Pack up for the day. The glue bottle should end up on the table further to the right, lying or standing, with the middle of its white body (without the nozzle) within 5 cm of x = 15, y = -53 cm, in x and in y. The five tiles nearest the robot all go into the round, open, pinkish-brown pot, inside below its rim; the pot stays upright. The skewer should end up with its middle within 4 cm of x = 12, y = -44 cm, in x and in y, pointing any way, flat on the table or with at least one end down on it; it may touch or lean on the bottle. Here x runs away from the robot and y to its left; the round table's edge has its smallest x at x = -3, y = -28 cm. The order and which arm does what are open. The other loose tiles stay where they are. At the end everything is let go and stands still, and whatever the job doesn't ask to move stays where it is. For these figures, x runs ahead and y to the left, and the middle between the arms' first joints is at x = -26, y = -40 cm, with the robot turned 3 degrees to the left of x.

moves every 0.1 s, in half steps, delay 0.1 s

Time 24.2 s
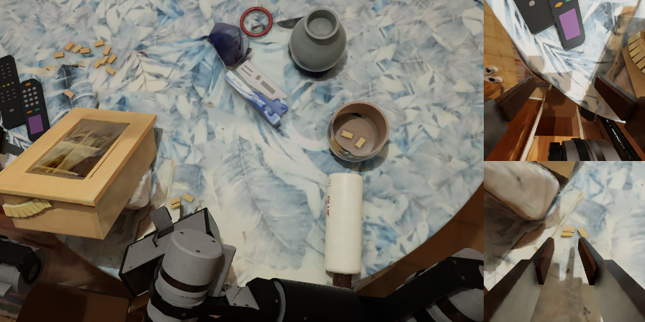C579 R455677265477587545589500545029e549644228 L375663289501600499600499495074e371657244

R491530519e499512490
R495522512e499516488
R496514506e499516486
R498508504e497516486
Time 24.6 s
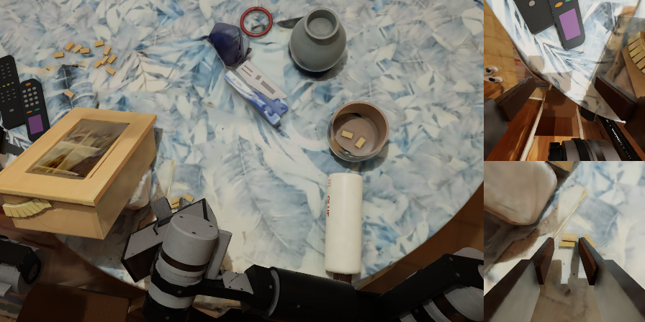C579 R453682268478587545589500545029e549644228 L375663289501600499600499495074e371657244

R500504504e497518484
R500502502500500502471e497518484
R500502500500500502471e497514486
R500502498500500500482
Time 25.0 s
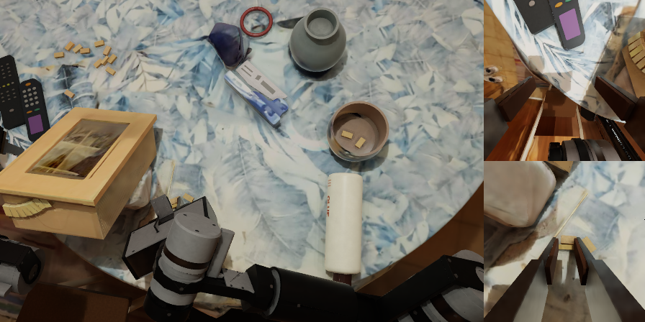C579 R453682268477586545589501545018e549645227 L375663289501600499600499495074e371657244

R500500498500500500482
R500500498500500500482
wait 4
R508482493
R515462489
R548452505496500498490e514512497
